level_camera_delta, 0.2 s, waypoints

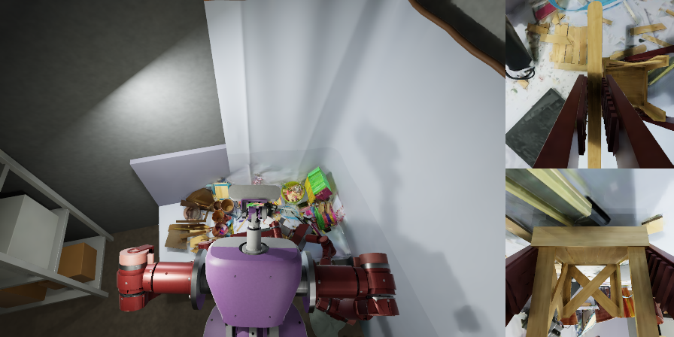R 194 1608 587, -57 74 36, -54 0 -84, 63. L 145 1535 615, 18 92 33, 84 3 -53, 10. Camera 1631, -1 83 56, 100 1 0

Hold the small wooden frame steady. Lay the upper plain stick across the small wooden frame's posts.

R500500500500500500497 L513506497501501501497
